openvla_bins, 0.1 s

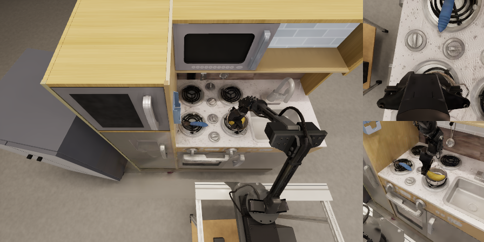R 221 10 763, -21 49 85, -20 -87 45, 30. Camera 767, 0 -44 -90

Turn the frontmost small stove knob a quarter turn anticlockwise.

118 136 130 128 135 128 151
